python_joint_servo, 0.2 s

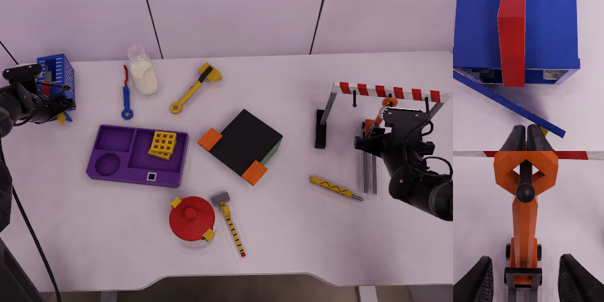R joints 5 95 -32 30 -26 -23, 393 -309 123, 81 -12 -57, -14 -99 1, 35. L joints 16 120 -83 -5 28 7, 492 433 70, 47 9 -88, 19 -98 0, 0. Camera -6 7 850, 44 2 -90, -1 -100 -3
right.servo_j([0.086, 1.661, -0.562, 0.527, -0.449, -0.395])
right.gripper.move(0.035)
left.servo_j([0.277, 2.101, -1.455, -0.083, 0.485, 0.115])
left.gripper.move(0.000)

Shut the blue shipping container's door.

right.servo_j([0.089, 1.659, -0.557, 0.538, -0.446, -0.401])
right.gripper.move(0.036)
left.servo_j([0.252, 2.151, -1.554, -0.058, 0.542, 0.077])
